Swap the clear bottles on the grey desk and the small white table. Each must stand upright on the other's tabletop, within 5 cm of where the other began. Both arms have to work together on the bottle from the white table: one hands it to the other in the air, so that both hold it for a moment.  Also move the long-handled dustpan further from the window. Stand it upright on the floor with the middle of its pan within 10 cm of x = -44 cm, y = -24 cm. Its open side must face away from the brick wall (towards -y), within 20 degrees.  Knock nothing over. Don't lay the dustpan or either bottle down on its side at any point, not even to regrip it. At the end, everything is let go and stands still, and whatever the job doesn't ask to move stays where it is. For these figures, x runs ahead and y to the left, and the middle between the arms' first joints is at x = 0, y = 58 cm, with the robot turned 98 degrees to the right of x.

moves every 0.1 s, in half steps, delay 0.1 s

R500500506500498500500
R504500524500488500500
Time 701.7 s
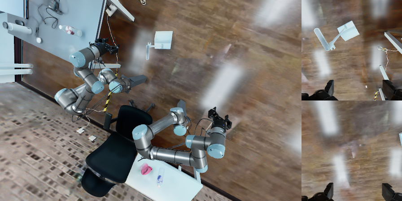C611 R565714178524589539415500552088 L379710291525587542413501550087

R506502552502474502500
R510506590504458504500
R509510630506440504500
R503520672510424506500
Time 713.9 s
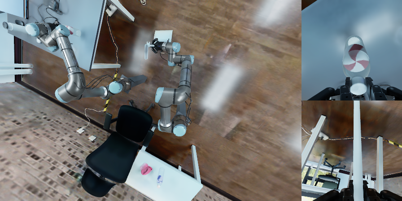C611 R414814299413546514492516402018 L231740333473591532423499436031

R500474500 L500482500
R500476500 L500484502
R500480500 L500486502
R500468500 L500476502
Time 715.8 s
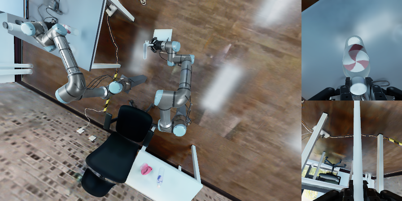C611 R414804299413546515492517402018 L231734333473591532423500436031

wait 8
L508502472500498500490
L526512408500494500490
L547526346502488500490
L551530330502486500490
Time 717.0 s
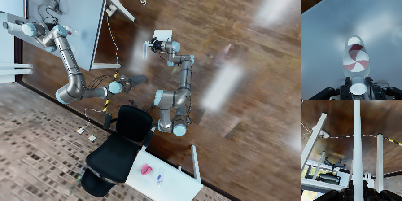C611 R414805299413546514492516402018 L232736330473591532424500435031

L543526364502490500490
L528518408502492500490
L516510450
L508504474
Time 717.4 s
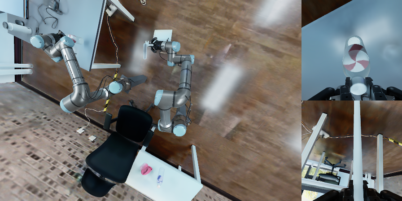C611 R414805299413546514492516402018 L237739313471591531427500432031

L502500488
L500498494
hold
hold
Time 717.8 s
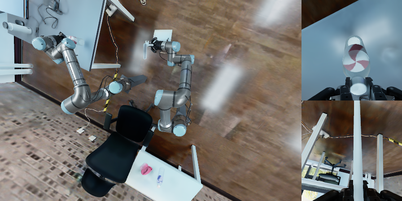C611 R414805299413546514492516402018 L238739310471591531427500431031

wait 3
R514502504
R552510518500504498490
R614518534498508494490
R688528549498512492490
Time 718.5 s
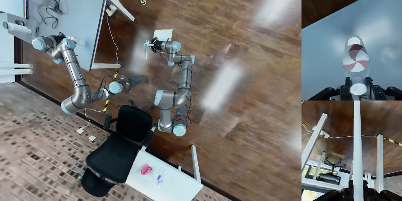C611 R416805299413546515492517402018 L238739310471590531427500431031

R766540557498518488490
R728532545498514490490
R778538537498516490490
R710528521498512494490
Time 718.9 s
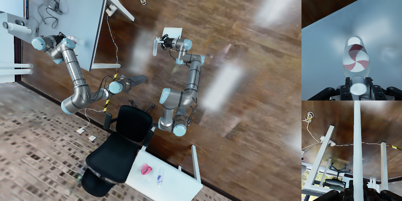C611 R441808306416550520487516402018 L238739311471590531427500431031

R770532509498514494490
R708524501498512496490
R776528485498514494490
R714522483498512496490
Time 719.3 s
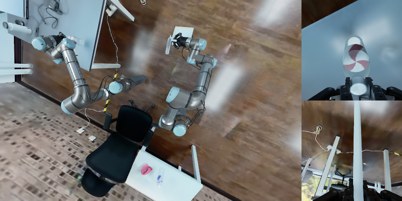C611 R470812308418552524482516403018 L238739310471591531427500431031

R780524459496514496490
R716518463498510498490
R774520431498512500490
R710514441498510500490
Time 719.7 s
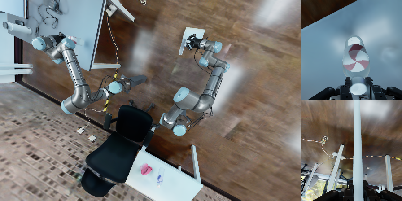C611 R500815305420554528477516404018 L238739310471591531427500431031

R758512409498512502490
R696508425498510502490
R736506393500512504490
R759500363502512506490
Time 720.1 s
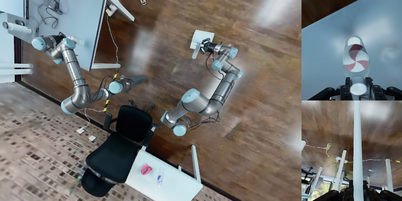C611 R528816296421553531473515405018 L238739310471591531427500431031

R710500383502510506490
R717494363504512508490
R705488353504512510490
R695484349506512510490
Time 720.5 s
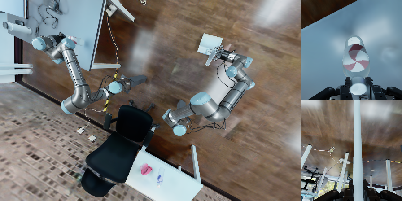C611 R556816281422551535468515407018 L238739310471591531427500431031

R669484359506510510490
R626486387506508508490
R580490422504506506490
R546494454
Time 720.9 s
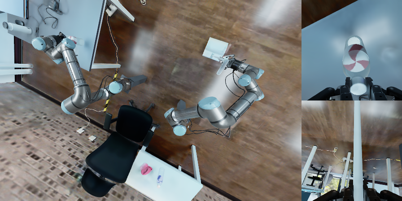C611 R576814265421547540463516409018 L238739310471591531427500431031

R522498476
R510500488
R504500494
R502500496
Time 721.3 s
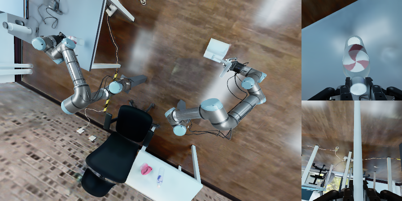C611 R581813261421546542462517409018 L238739310471591531427500431031

hold
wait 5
R500510500 L500506500
R500518500 L500514500
R500530500 L500520500
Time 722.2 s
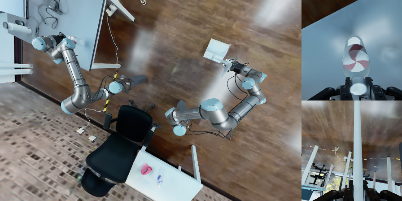C611 R581813261421546542462516409018 L238739310471590531427500431031

R498542500 L500524500
R498538500 L500522500
R498540500 L500522500
R498540500 L500520500
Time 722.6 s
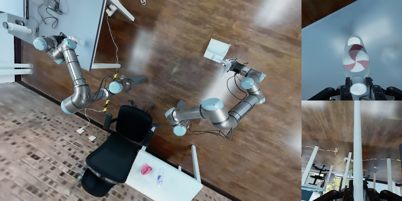C611 R581817261422546542462517409018 L238741310471590531427500431031

R498538500 L500518500
R498534500 L500516500
R498526500 L500514500
R498518500 L500510500
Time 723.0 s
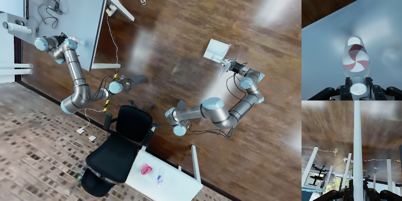C611 R581820261422546542462517409018 L238743310471590531427500431031

R498512500498500500540 L500506500498500500534
R498508500498500500540 L500504500498500500534
R498506500500500500540 L500502500498500500534
R498502498500500500540 L500502500498500500534
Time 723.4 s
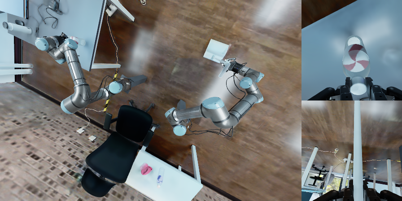C611 R581822261422546541462516409021 L238744311471590531427500431034

R498500498500500500540 L500500500500500500529
R498500498500500500540 L500498500500500500514
R512486492500500500531 L504484496
R526472486500500500530 L508472492
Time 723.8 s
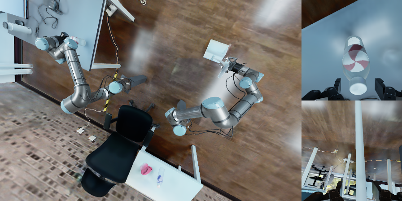C611 R581822261422546541462516409060 L238744310471591531427500431065

R552450472500500500526 L514448484
R576428462500500500513 L520430476
R580424460 L522426476
R578426462 L522430476
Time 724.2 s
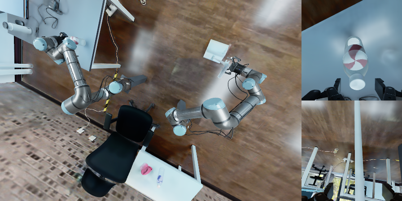C611 R585818258421546541462516409088 L239739309471591530427500431065

R558444472 L516448482
R538460482 L512466488
R522474490 L506480492
R512484494 L504488496
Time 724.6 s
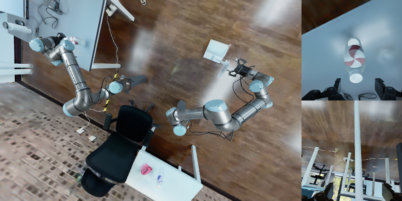C611 R593812254421546541461515409088 L241733307471591530427500431065

R508488498 L502492498
R506490498 L500494500
R504492500 L500496500
R502494500
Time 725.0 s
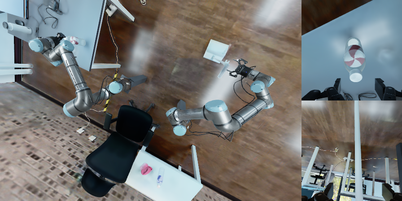C611 R594811254421546541462516409088 L242732306471591530427500431065

hold
hold
hold
hold
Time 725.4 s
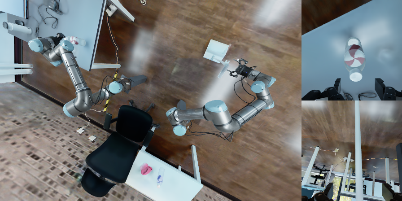C611 R594810254421546541462516409088 L242731306471591531427500431065

hold
R502502498
R512496490498504498500
R528490478494508498500
R548480460490516496500
R568470442486522494500
R588460422482530492500
R604450402476538492500
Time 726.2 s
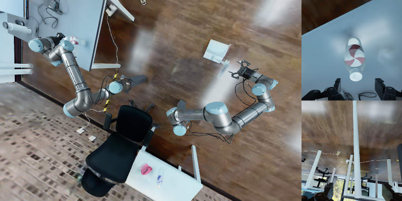C611 R599808250425549544457514411088 L242731306471591531427500431065

R620442382472546490500
R631434363470554490500
R639428343466562490500
R643422321464568490500
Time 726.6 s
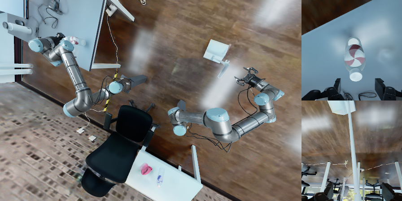C611 R613801236435557551442506419088 L242731306471591531427500431065

R643416301464576492500
R609436342472560494500
R605432328472566494500
R601428312472574494500
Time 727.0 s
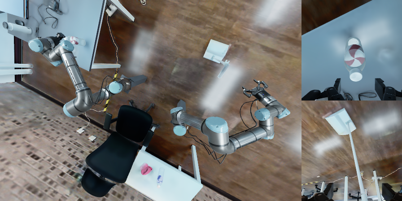C611 R630792215453567558421499438088 L242731306471591531427500431065

R603418282468588494500
R581434322476572496500
R575430302476580496500
R569426286476588496500
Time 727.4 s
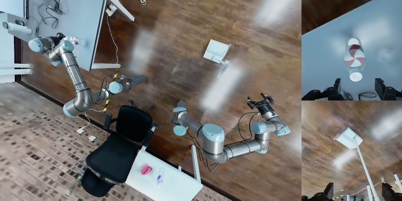C611 R641783193474575561406495466088 L242731306471591531427500431065

R563416256476600496500
R547432302482582496500
R537428288482590496500
R525424276484596494500
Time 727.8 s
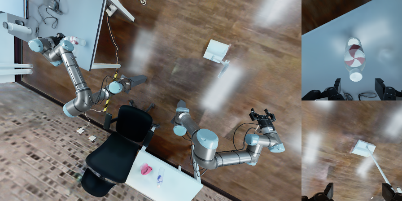C611 R649774167498581559400495503088 L242731306471591531427500431065

R513418254486608494500
R505434302490586494500
R493432294492592492500
R479430290494598490500
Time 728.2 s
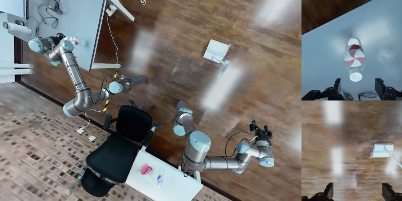C611 R652765140522584549409499542088 L242731306471591531427500431065

R465424274496608488500
R451420264500616484500
R437420268502618482500
R425422278504616478500
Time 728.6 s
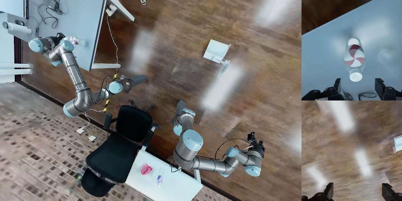C611 R649756114544583533435504576088 L242731306471591531427500431065

R415428292506612476500
R409432310506606474500
R407438330508598474500
R407444350508590472500
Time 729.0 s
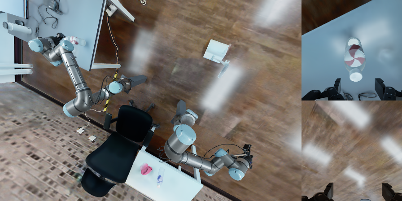C611 R639746088562578509477507597088 L242731306471591531427500431065

R409450368508580472500
R414458388508572474500
R422464406506562476500
R434470424506552480500
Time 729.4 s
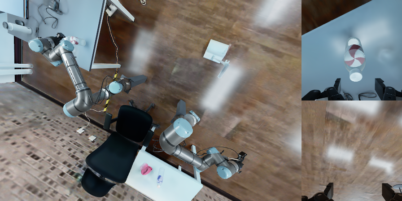C611 R629740072570570488513504599088 L242731306471591531427500431065

R446478442504540484500
R460484460504528488500
R474492474502518492500
R486496486502510496500
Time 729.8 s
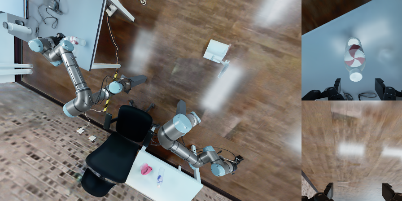C611 R622737064572565476531501595088 L242731306471591531427500431065

R492500492
R496500496
hold
hold
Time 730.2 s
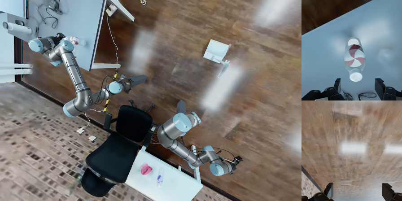C611 R620736063572564474534500594088 L242731306471591531427500431065

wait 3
R500502492500502500500
R494504470498506498500
R482506434498516496500
R466510390498526494500
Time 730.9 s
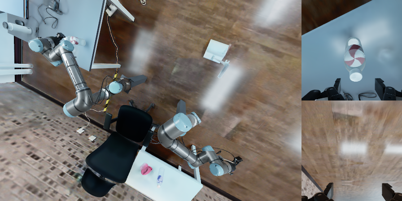C611 R620736061572564473535500594088 L242731306471591531427500431065

R447512346496536492500
R421516306496546492500
R389518272494556490500
R405514316494544492500
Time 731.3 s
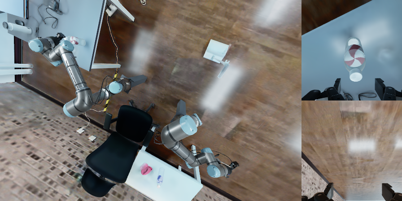C611 R614738044569562463548500588088 L242731306471591531427500431065

R375516299494550492500
R343518285492556490500
R367516329494546492500
R327518311492556492500
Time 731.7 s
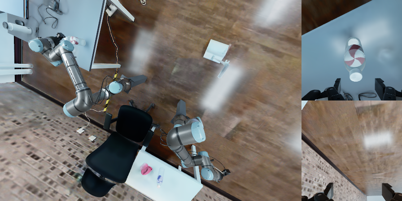C611 R600740019561558447565500576088 L242731306471591531427500431065

R287520305490562492500
R321516345492552494500
R279518337490560492500
R332512385492544494500
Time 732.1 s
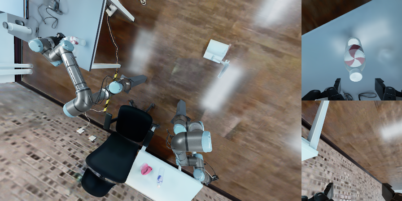C611 R578742000549555432581500558088 L242731306471591531427500431065

R286516379490552494500
R240518381488560494500
R282514407490550496500
R242516413488558496500
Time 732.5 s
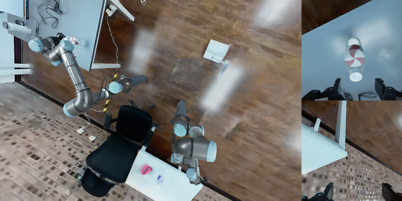C611 R553744000534550421592499539088 L242731306471591531427500431065

R218516431486562498500
R272512451490550498500
R248514465488554500500
R238514483488556500500
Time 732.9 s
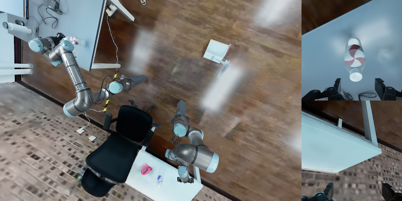C611 R522746000514546412599500516088 L242731306471591531427500431065

R292510493490544500500
R282510507490548500500
R286510521490546500500
R286510531490548502500
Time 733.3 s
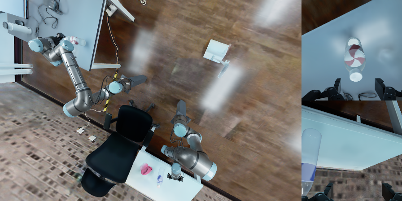C611 R494747000496542409600500495088 L242731306471591531427500431065

R300508537492544502500
R330508537492538502500
R374506531494528502500
R420504522496518500500
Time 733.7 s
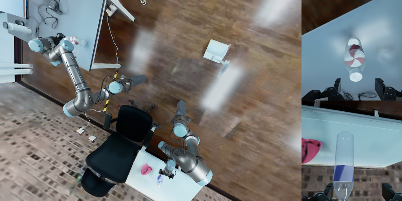C611 R470748000479539410597500477088 L242731306471591531427500431065

R454502514498510500500
R478500508
R490500504
R496500502
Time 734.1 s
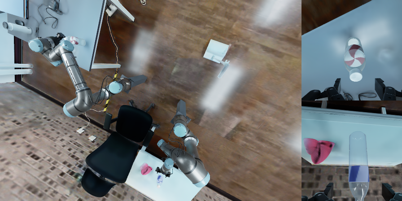C611 R463748000474538411596500471088 L242731306471591531427500431065

hold
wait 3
R500502488
R500506478
R498510466
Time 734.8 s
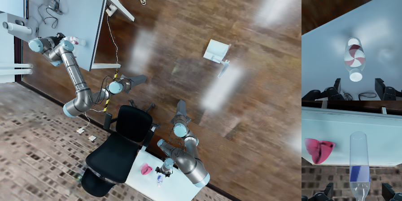C611 R462748000473538411596500471088 L242731306471591531427500431065

R496514458500498500500
R496512462
R496514460
R498514460
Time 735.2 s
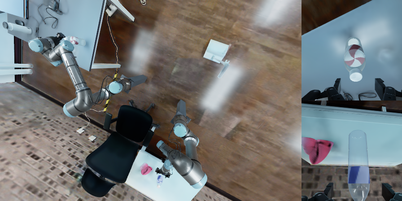C611 R462750000474538411596500472088 L242731306471591531427500431065

R498512464
R498514462
R496514460500498500500
R496512464
